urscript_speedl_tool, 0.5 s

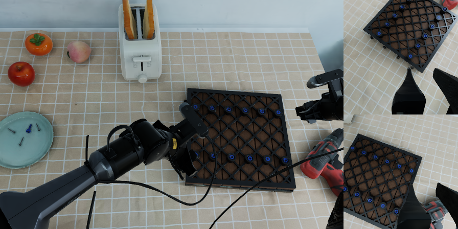R 415 680 398, -17 87 47, 94 0 34, 45. L 77 683 273, 40 87 29, 57 1 -82, 45. Camera 863, 6 88 47, 100 -7 0

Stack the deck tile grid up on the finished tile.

halt
